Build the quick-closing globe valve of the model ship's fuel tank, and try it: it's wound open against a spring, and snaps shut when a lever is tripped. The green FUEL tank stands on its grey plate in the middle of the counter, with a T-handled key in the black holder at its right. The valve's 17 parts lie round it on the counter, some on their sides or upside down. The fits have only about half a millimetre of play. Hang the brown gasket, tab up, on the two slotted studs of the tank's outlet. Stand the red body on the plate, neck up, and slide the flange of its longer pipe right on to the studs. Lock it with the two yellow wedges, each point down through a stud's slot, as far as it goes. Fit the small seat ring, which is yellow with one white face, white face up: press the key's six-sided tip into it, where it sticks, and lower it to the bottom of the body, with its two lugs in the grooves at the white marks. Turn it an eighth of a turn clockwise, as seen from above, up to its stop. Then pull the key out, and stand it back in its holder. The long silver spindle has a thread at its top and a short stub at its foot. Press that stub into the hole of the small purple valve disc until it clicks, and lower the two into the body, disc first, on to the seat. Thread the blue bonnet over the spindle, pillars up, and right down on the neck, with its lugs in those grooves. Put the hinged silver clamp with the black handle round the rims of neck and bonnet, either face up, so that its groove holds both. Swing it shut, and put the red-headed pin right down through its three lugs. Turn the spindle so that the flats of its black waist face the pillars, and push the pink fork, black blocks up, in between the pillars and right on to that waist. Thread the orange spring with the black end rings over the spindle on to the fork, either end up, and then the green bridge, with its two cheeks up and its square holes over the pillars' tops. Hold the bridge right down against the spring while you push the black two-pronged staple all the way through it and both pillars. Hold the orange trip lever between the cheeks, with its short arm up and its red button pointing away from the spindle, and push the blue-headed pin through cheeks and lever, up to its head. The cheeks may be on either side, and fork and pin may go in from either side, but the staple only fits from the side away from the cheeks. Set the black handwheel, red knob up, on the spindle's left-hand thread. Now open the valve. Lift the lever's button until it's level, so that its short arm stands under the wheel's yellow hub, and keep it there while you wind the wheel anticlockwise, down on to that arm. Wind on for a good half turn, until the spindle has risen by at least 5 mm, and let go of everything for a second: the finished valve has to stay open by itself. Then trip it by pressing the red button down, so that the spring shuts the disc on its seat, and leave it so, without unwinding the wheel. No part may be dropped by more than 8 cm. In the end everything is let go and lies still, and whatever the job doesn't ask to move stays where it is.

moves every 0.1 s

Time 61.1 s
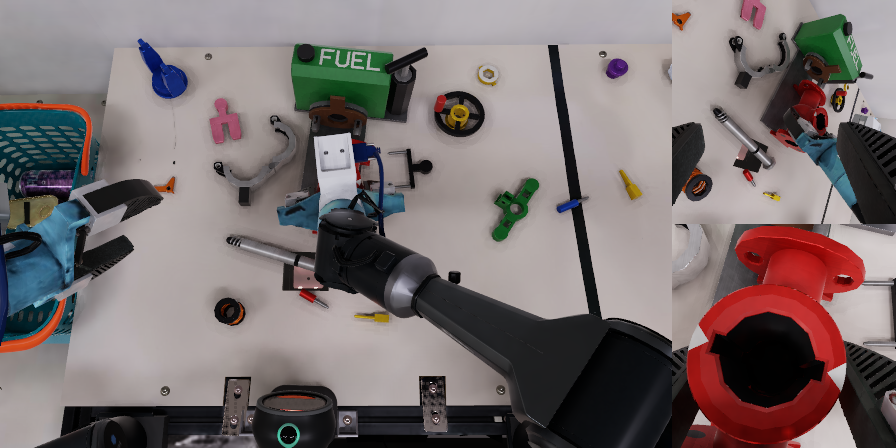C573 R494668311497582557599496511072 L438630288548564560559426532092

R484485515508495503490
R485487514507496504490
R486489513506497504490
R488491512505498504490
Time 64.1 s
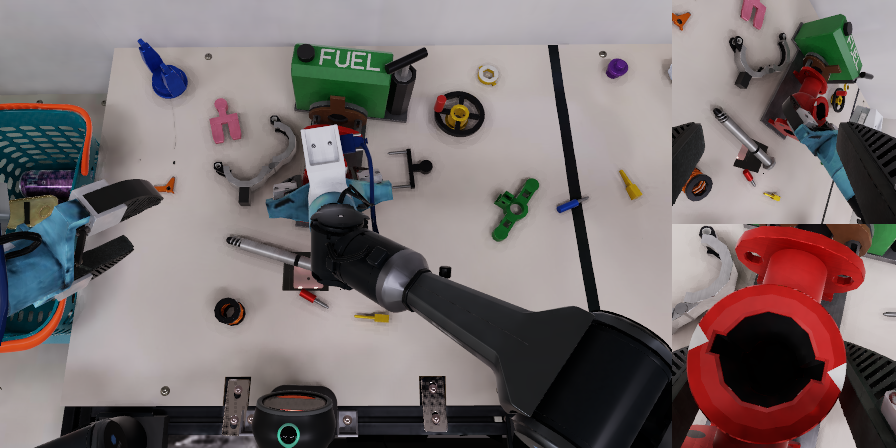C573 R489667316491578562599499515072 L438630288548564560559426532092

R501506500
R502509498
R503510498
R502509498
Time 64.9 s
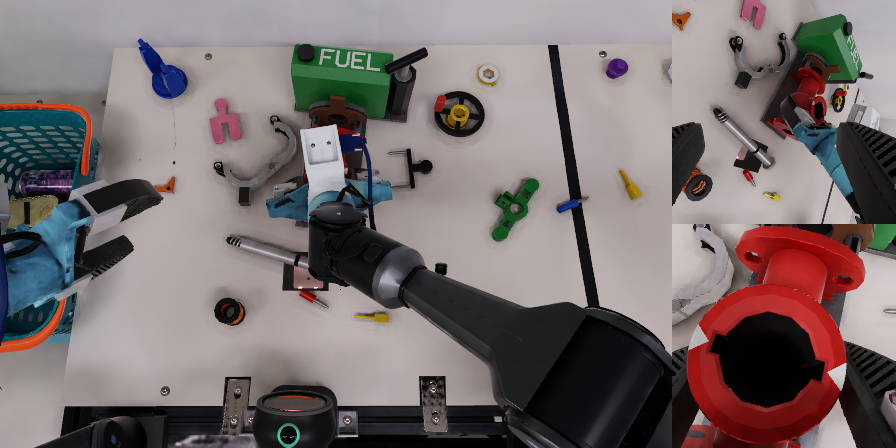C573 R490668315493579560599498515072 L438630288548564560559426532092

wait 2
R501501500
R502501500
hold
R502501499
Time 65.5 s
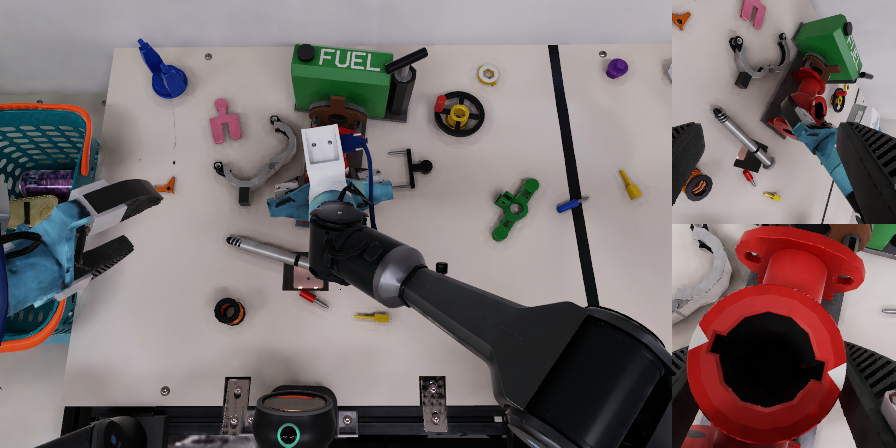C573 R490669316493580560599498514072 L438630288548564560559426532092

R501501499
R501501499
R502501499
R501501499
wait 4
R500502501500501500490
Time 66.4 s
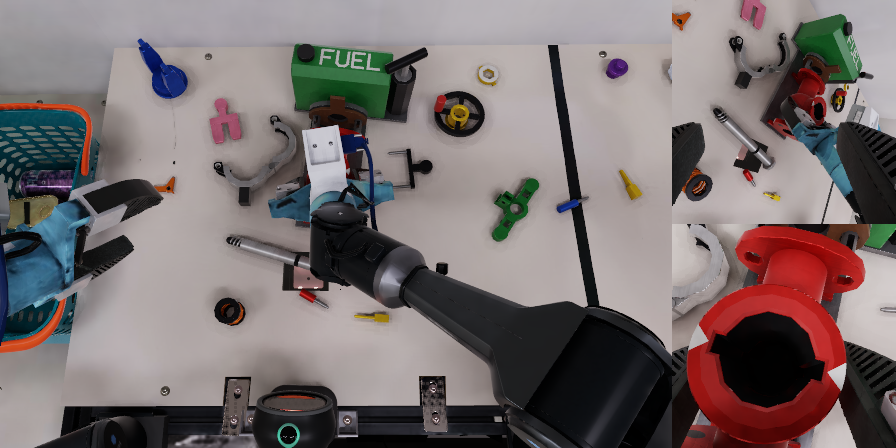C573 R491669316494580560599497514072 L438630288548564560559426532092

R500505502
R500505506
R501504510
R501503514
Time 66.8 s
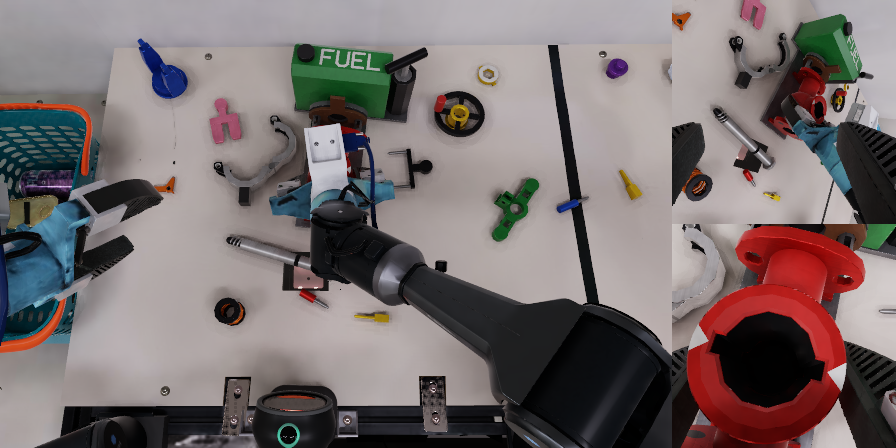C573 R491669317494579561599497513072 L438630288548564560559426532092

R501503516
R501503514
R502503513
R503503512
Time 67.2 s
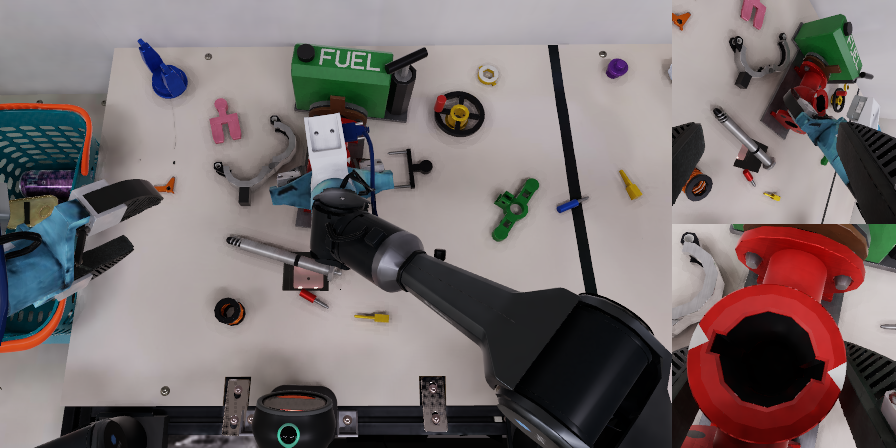C573 R491669320494579561599498513072 L438630288548564560559426532092

R503503512
R502503510
R502503510
R502503510
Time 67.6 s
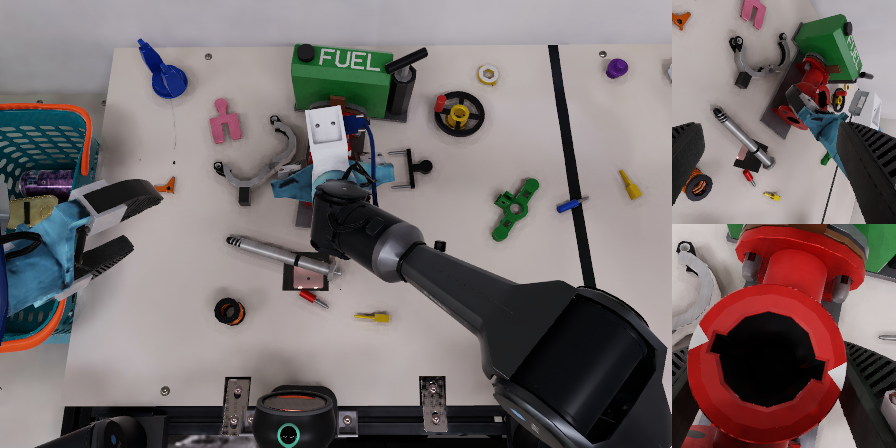C573 R491669323494579561599497514072 L438630288548564560559426532092

R502503509
R502503507
R501503505
R501503504
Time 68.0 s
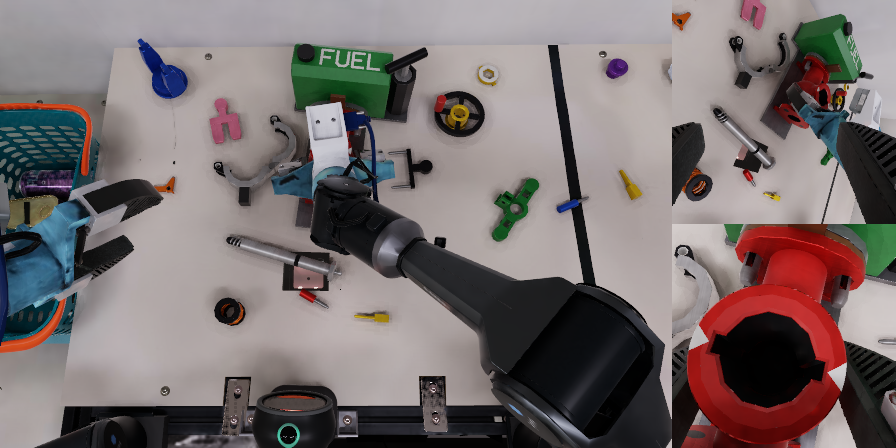C573 R491669324494579560599498513072 L438630288548564560559426532092

R501503504
R501503504
R501503504
R501502504
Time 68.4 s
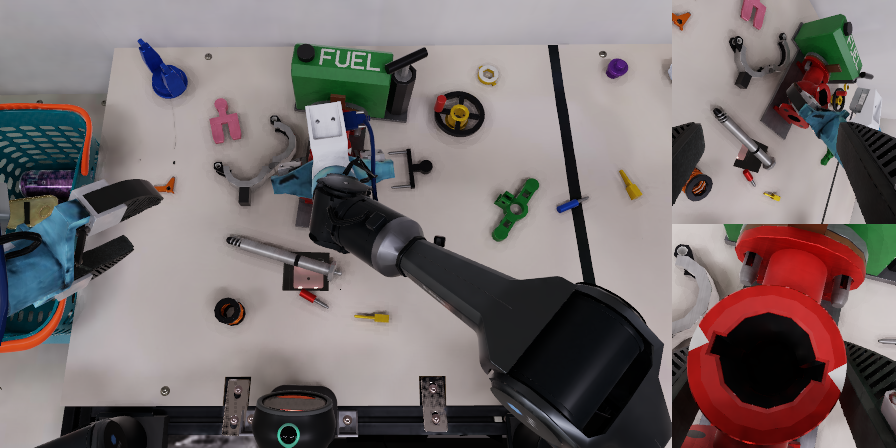C573 R491669324494580560599497513072 L438630288548564560559426532092

R501502504
R501502504
R501502504
R501502504
R501502504
R501502504
R501502501500500499523
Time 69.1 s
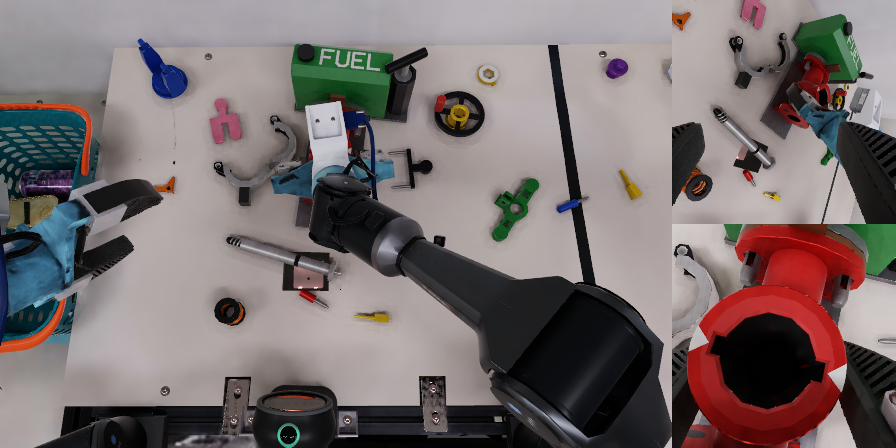C573 R491669324494580560599497513073 L438630288548564560559426532092

R501502498500500499523
R501502498500500499519
R500506494
R500508493
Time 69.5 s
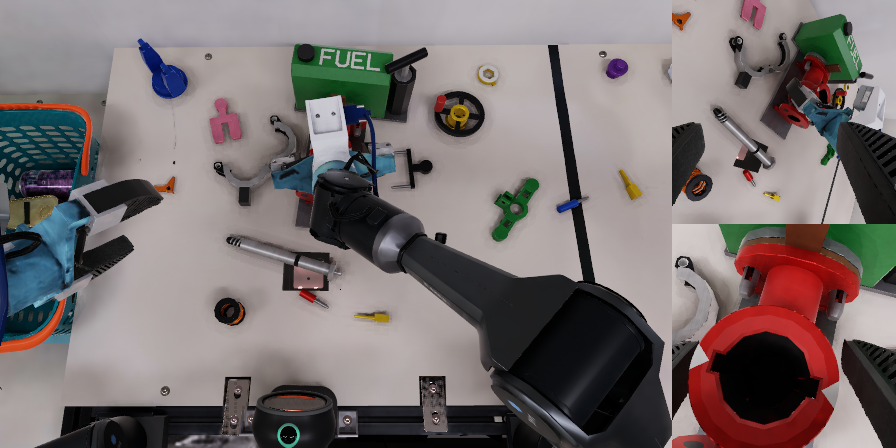C573 R491668326494579561599497514093 L438630288548564560559426532092

R500507492
R500508492
R500508492
R500507493
R500507493
R501506494
R501505495
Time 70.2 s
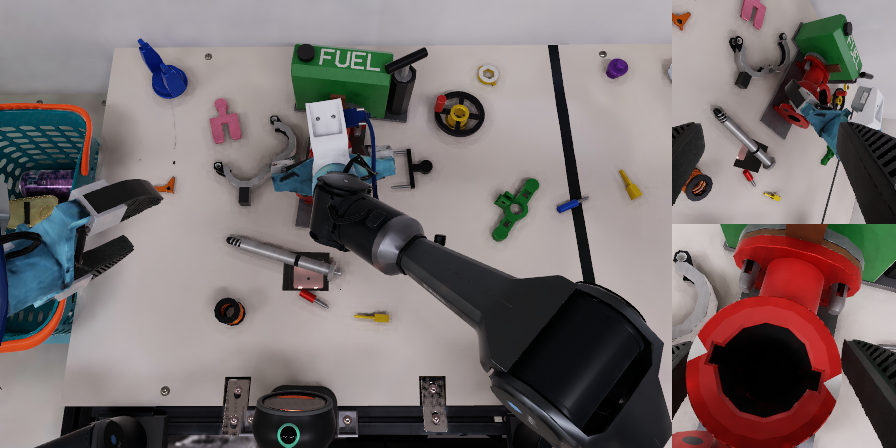C573 R491669325494579561599497513093 L438630288548564560559426532092

R501503498
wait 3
R500495495
R501489491
R501484487
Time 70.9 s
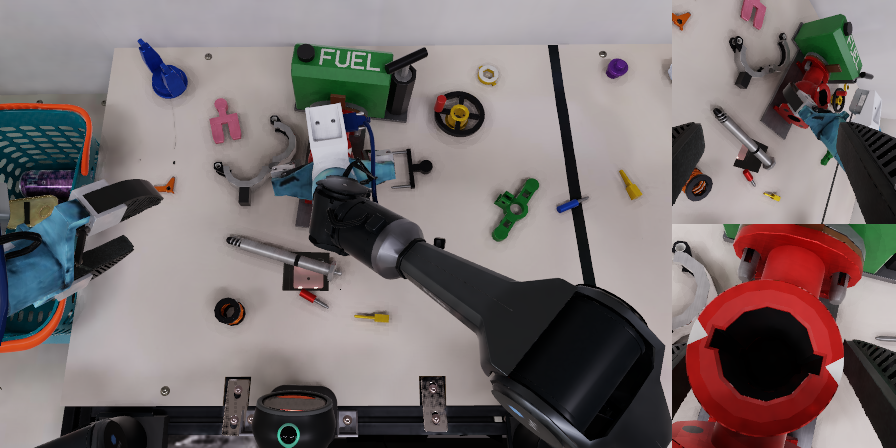C573 R492669323495580560599496513093 L438630288548564560559426532092

R502478486
R502475488
R503474489502499501500
R503477490
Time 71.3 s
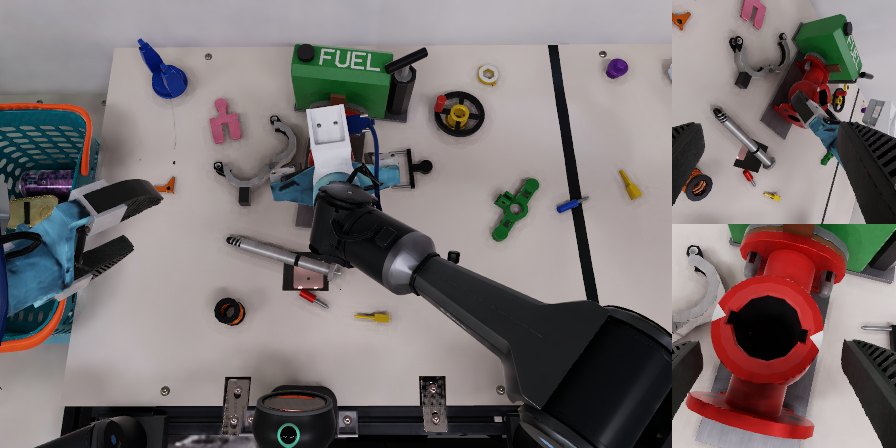C573 R492662319495579561599497513093 L438630288548564560559426532092

R504479492502499502500
R504481493502500502500
R504481494502500503500
R504480495503500503500
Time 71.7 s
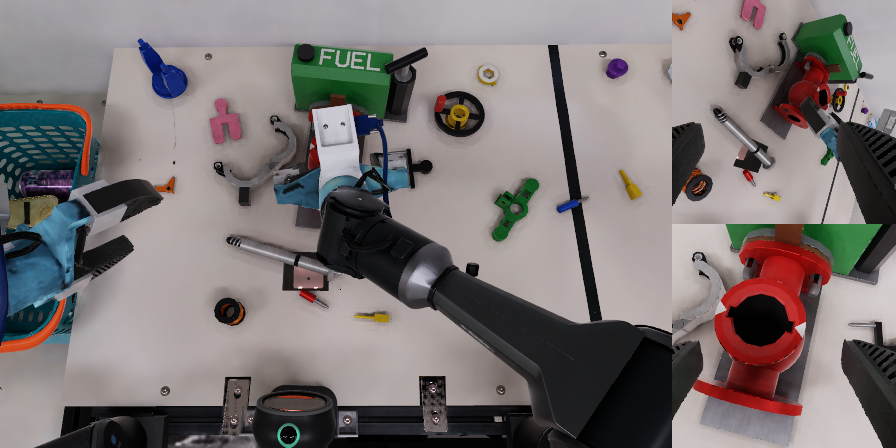C573 R494657316494578562599498513093 L438630288548564560559426532092

R504480495503500503500
R503485497502500502500
R502490499
R501493499
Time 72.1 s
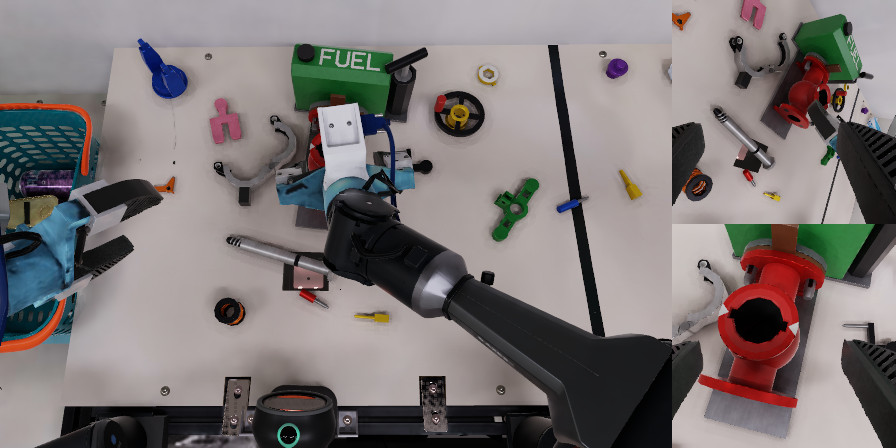C573 R495654316493577563599499513093 L438630288548564560559426532092

R500495500
R500495500
R500494500
R500495500
R500497500
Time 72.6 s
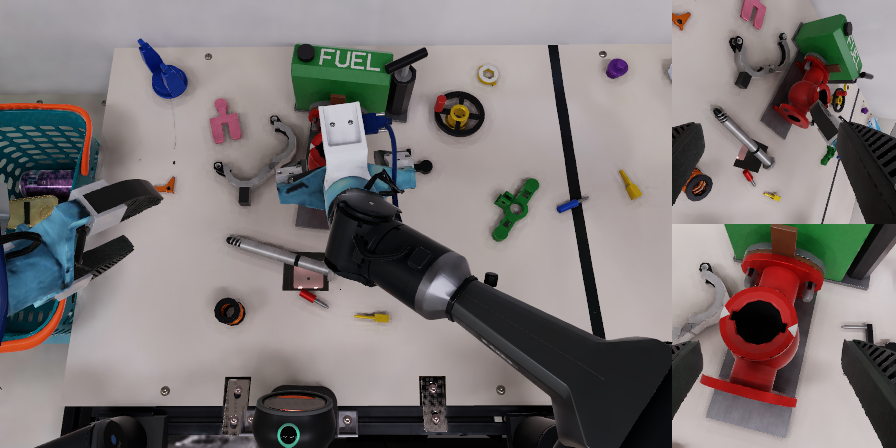C573 R495653316492577563599500513093 L438630288548564560559426532092

hold
hold
hold
R503492497501499502460
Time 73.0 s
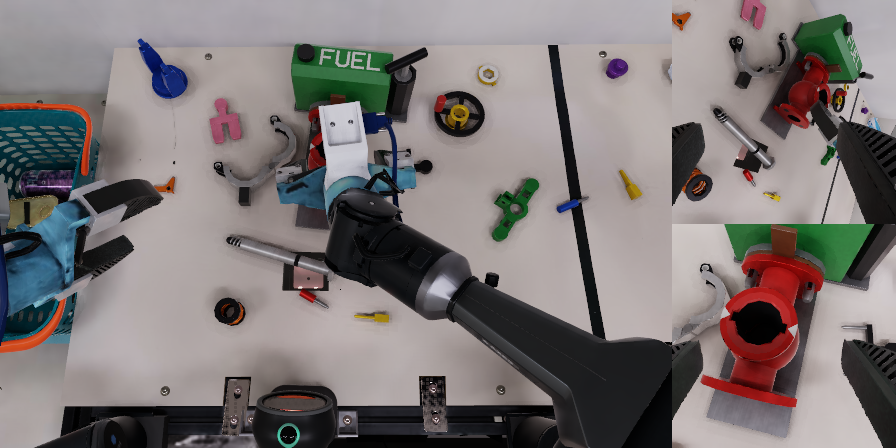C573 R495653315492577563599500513087 L438630288548564560559426532092

R506483494502499503460
R519477497503501502473
R530474502503502501492
R540483509501503497500
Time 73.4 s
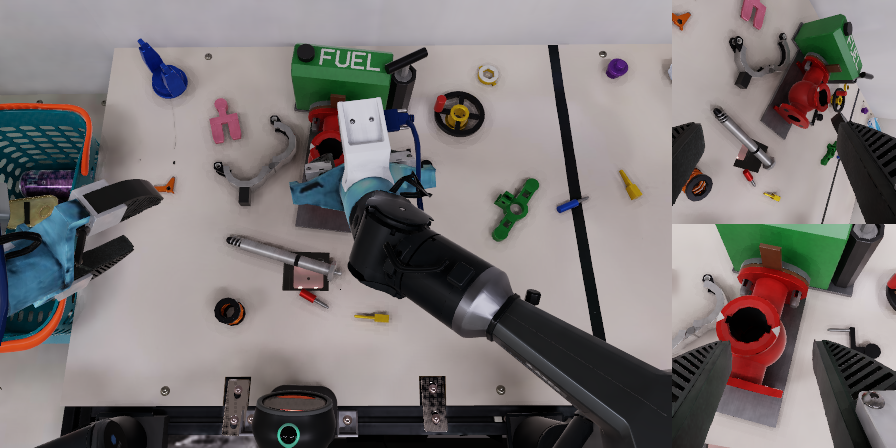C573 R501645314490575566599502513054 L438630288548564560559426532092

R545493515499504493500
R546500517497504491500
R532502512497503493500
R531502512497503494500
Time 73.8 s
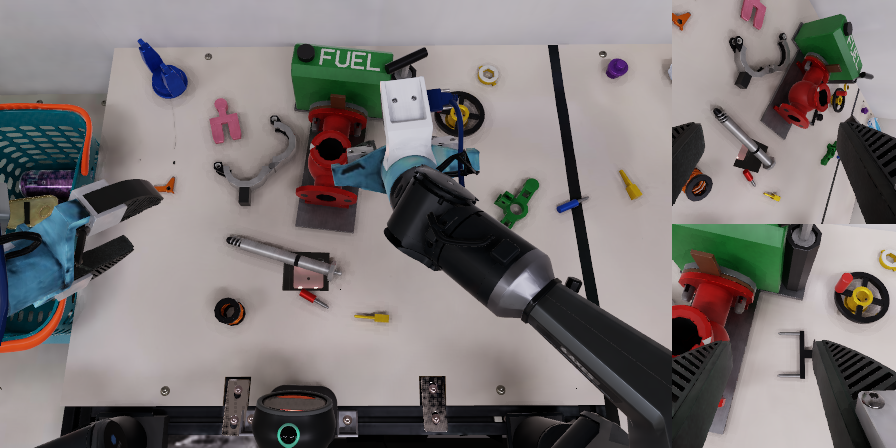C573 R514645318500577563599493509054 L438630288548564560559426532092

R534502514496503494500
R540502518495503493500
R530501514497503495500
R530504513496502495500
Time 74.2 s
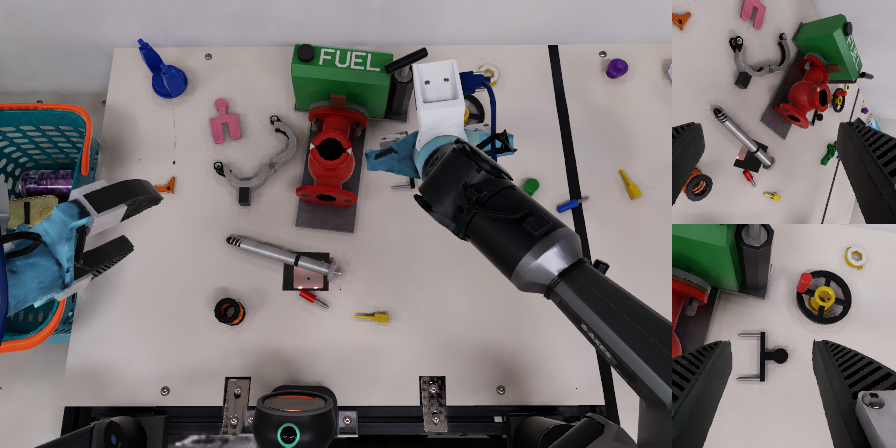C573 R525645321507580560599487506054 L438630288548564560559426532092

R533507513494502494500
R540509515492502493500
R530507512494502494500
R530508510494501495500
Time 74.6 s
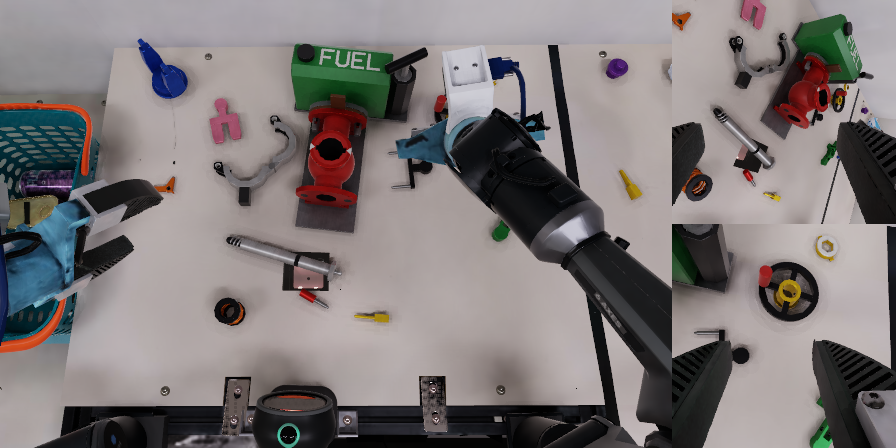C573 R536648324513584553598481505054 L438630288548564560559426532093

R534509510493501496500
R541511511491501495500
R531509509493501496500
R531509507493500497500
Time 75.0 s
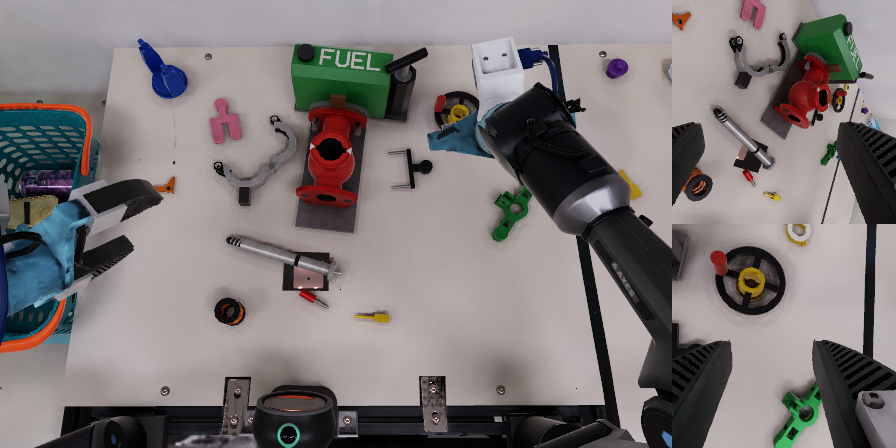C573 R548650326518587546597477506054 L438630288548564560559426532093

R534510506492500498500
R541511507491500497500
R531509506493500498500
R532510504493500499500
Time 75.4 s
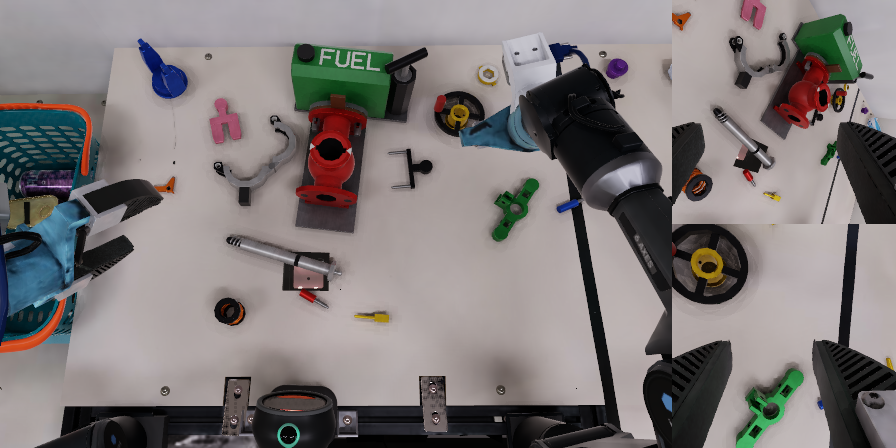C573 R559653326520590538596475509054 L438630288548564560559426532093

R535510503492499500500
R542512502491499500500
R531509502493499500500
R531509501494499501500
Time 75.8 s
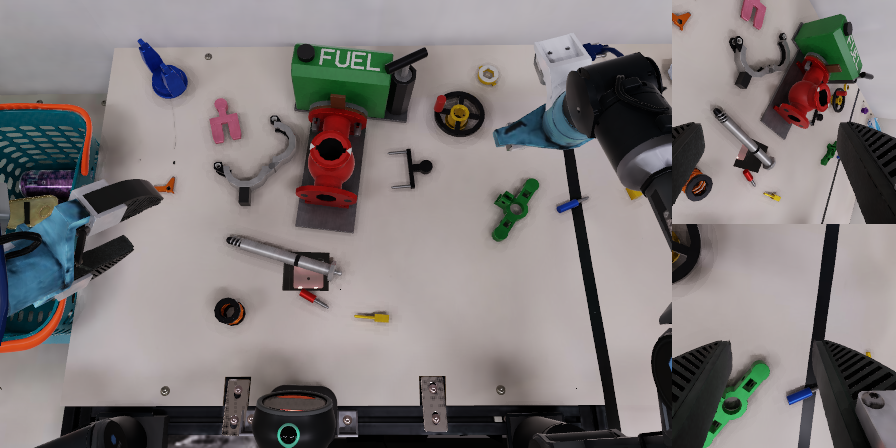C573 R570656326520593530596476512054 L438630288548564560559426532093

R534510500493498502500
R542511498492498503500
R532509499494498502500
R532509497495498503500
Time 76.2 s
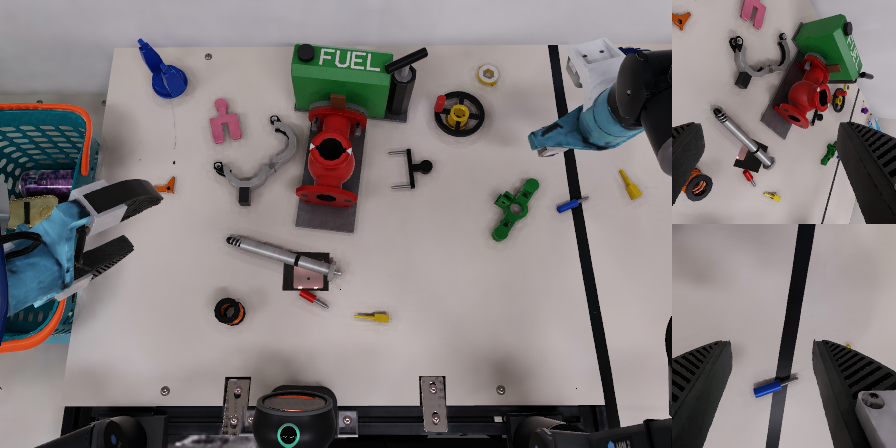C573 R581658324517596523597479516054 L438630288548564560559426532093

R535509496495497504500
R541511495494497505500
R531509496495498504500
R531509495496497505500
